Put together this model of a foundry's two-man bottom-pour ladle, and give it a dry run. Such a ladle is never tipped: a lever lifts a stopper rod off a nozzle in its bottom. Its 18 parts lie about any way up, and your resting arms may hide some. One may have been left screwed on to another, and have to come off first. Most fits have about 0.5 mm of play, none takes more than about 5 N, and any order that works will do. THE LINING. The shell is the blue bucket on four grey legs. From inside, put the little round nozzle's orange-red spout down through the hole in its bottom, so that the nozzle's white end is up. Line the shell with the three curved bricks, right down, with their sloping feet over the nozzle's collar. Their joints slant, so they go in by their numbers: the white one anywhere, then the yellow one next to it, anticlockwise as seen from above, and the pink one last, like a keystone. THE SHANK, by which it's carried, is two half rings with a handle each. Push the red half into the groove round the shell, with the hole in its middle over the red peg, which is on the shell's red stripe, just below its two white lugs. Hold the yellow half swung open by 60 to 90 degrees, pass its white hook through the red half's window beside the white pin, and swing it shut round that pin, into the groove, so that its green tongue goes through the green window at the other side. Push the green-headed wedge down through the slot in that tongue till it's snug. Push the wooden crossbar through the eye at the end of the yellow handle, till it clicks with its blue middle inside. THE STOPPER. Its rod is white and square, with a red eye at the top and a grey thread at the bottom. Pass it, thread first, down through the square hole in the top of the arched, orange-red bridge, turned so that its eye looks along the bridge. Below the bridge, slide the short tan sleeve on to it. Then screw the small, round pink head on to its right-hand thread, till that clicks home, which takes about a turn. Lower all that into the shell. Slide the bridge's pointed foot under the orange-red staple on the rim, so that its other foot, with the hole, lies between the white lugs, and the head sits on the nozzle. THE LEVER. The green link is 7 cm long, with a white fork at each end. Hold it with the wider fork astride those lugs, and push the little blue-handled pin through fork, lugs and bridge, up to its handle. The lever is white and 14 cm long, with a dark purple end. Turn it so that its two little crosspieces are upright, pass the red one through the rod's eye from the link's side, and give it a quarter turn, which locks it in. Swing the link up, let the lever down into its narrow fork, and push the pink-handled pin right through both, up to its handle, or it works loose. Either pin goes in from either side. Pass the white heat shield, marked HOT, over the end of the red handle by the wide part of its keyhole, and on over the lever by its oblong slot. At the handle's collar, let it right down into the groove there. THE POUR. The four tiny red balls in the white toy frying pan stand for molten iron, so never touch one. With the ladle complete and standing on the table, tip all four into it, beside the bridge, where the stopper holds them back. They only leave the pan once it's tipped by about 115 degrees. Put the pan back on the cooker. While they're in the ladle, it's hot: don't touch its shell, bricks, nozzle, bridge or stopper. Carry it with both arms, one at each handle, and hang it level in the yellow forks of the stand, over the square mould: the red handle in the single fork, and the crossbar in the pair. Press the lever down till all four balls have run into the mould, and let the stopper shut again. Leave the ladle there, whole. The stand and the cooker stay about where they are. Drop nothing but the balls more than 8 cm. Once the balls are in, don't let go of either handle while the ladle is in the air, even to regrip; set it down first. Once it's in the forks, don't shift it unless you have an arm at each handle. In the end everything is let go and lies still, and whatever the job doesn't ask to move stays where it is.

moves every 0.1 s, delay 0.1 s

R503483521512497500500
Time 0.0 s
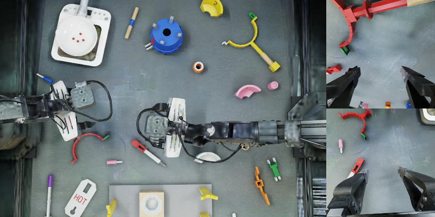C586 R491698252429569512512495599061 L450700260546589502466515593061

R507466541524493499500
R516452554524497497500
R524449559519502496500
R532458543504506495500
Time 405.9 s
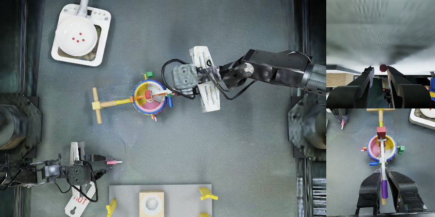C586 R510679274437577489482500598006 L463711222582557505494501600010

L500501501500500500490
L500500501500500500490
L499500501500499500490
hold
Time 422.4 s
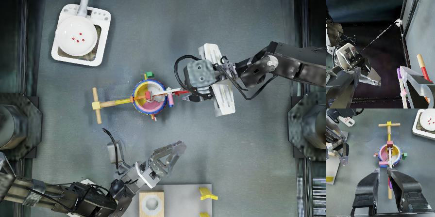C586 R508662264432568474474510596013 L516663235580501561493600507059

R440497445481493509500 L515483420517538510500
R441504446481495508500 L506486418520538509500
R443509445481496507500 L499488418522538508500
R445515445481498505500 L489493418526538507500
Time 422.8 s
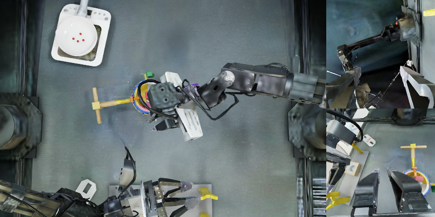C586 R489664245429554455466529589013 L520657207598503519490594534059

R448520444481499503500 L482498419528537506500
R453527444483500501500 L473504424530537505500
R456531446484501500500 L467507427531536504500
R462539447486502498500 L461512435532535502500
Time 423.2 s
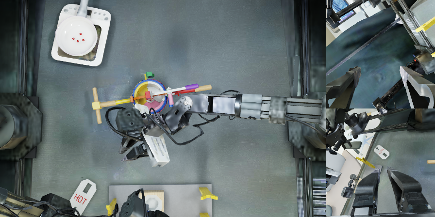C586 R472675226428543446466546582013 L512657180597512477506575566059

R467544448487502497500 L457515441533535501500
R475551454490503495500 L451523450534534502500
R482556459492503494500 L446528456534534503500
R490535474495502496500 L439533466531533507500
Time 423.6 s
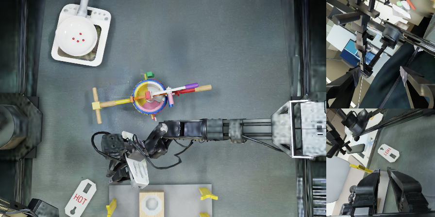C586 R464694210429542443473558577013 L495664162580531448537544582059

R494513487497501499500 L434537473529532510500
R496496496 L431537482528532510500
R496493499 L454525490518521507500
R497494499 L479511496507509504500
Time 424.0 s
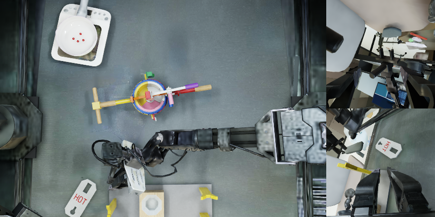C586 R463699207429542443476561575013 L473676154553557437563523574059

R498493499 L497503499
R499496499 L502501501
R499496499 L502500500
R499497499 L502501500
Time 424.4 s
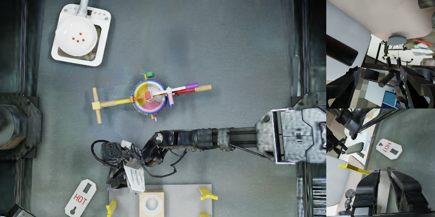C586 R463698207429541443475561575013 L472676154551558437564523573059

R500498499 L503501500
R500498499 L502500500
hold
hold
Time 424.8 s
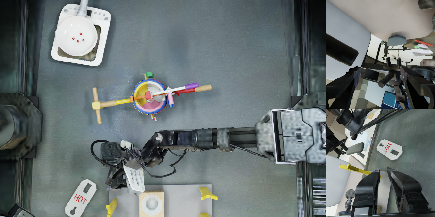C586 R463698207429541443474561575013 L472676154551558437564524573059

hold
hold
hold
hold
hold
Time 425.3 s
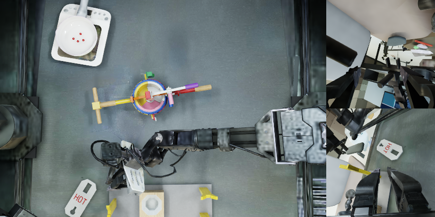C586 R463698207429541443474561575013 L472676154551558437563524574059

hold
L501498499
L501498499
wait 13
L487500513512512500500
L474500526523524499500
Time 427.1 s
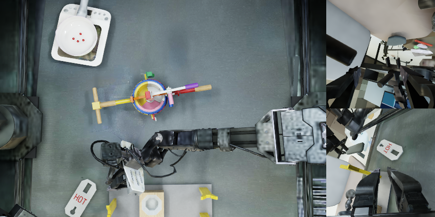C586 R463698207429541443474561575013 L471677155549561437566522572059

L466500536530532498500
L462504537532534499500
L462507538533534499500
L463511538533533498500
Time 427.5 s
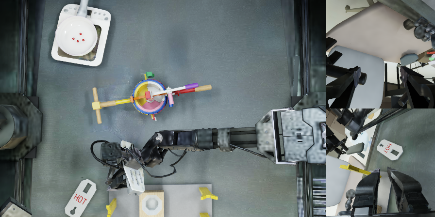C586 R463698207429541443474561575013 L459679167526583450590498544059

L465515537533534498500
L465517535532535498500
L466520532532535499500
L469523531533534499500
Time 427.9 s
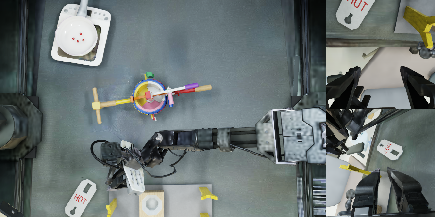C586 R463698207429541443474561575013 L448684181513597479599487501059

L473528529534534499500
L476531528535534499500
L481538527529528500500
L485545527523523500500
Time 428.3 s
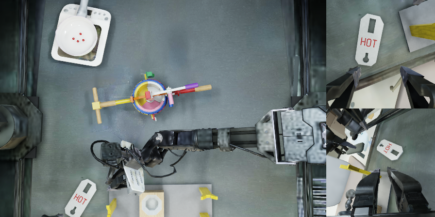C586 R463698207429541443474561575013 L441693189512599512591494460059

L491533520514513501500
L493518512507506501500
L494507506504503501500
L494505504503502501500
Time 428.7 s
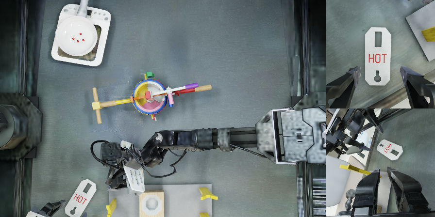C586 R463698207429541443474561575013 L440700193513597520587498451059

L494504504503502501500
L494504503502502501500
L495503504
L497502502
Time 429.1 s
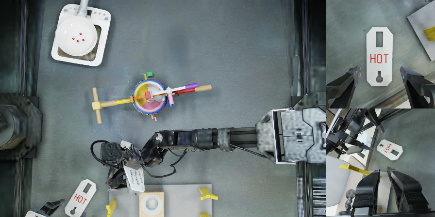C586 R463698207429541443474561575013 L439701193513597521586499450059

L498501501
hold
hold
hold
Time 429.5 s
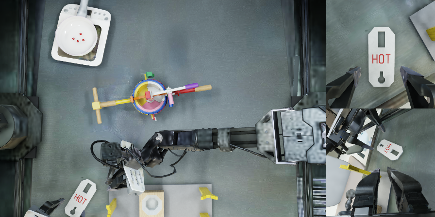C586 R463698207429541443474561575013 L438701194513597522586500449059

hold
L502508502
L504517504
L505520504
L505519505
L506516506
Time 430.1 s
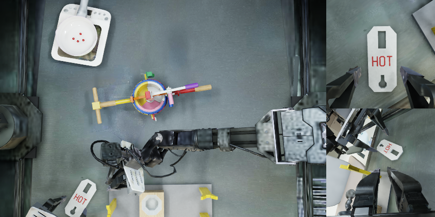C586 R463698207429541443474561575013 L439707194513597522585501447059

L505514505
L504508504
L503504503
L503501502
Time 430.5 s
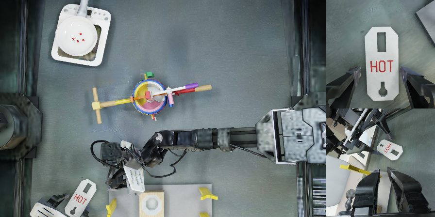C586 R463698207429541443474561575013 L439711195513597522585501447059

L503500502
L503500503
L503500502
L502500502
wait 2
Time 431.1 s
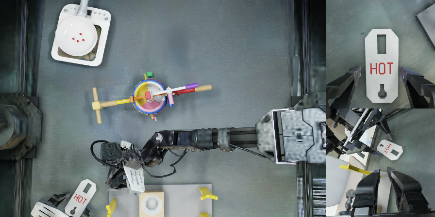C586 R463698207429541443474561575013 L440711196513597522586500448059

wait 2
L501502500
L502504501
L502505501
L501505501
L500503500
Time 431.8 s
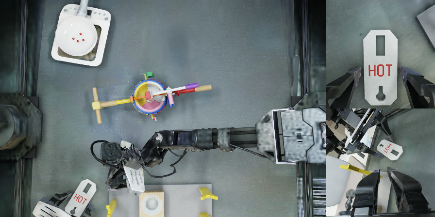C586 R463698207429541443474561575013 L440712196513597522586500449059

hold
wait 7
L500502501
L500501501501500500480
L499501501501500500480
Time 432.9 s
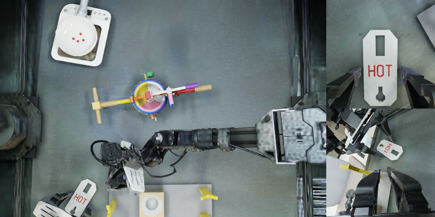C586 R463698207429541443474561575013 L440712196513597522586500449053

L500501500500500500488
L500501500500500500489
L499501500500500500489
L500501500500500500489
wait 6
L499493500
L499486500
L500479499
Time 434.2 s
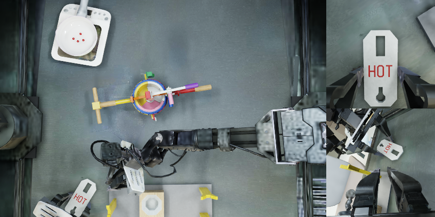C586 R463698207429541443474561575013 L440711197513597523586500449051

L501476497
L502482496
L502489495
L502493495
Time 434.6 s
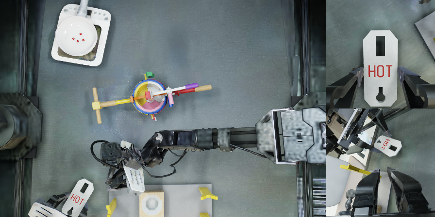C586 R463698207429541443474561575013 L440706197512596524587501450051

L502495495
L503495495
L502495495
L502496496
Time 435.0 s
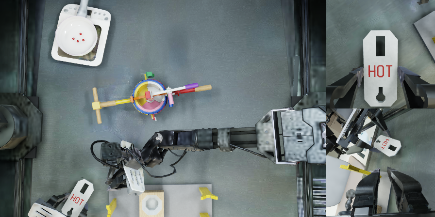C586 R463698207429541443474561575013 L440705197513597523586500450051

L501497497
hold
hold
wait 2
R522495508502494506510 L502485519492498493490
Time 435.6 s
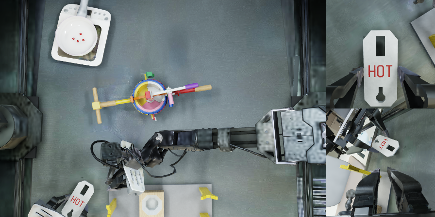C586 R463698207429541443474561575013 L441705196513597522586500449051

R544489516504489511510 L504469537483496486490
R558484523504488515507 L513466546475494478490
R561483527503490517500 L520474546472492475490
R562482525502493519500 L527480533470494473490
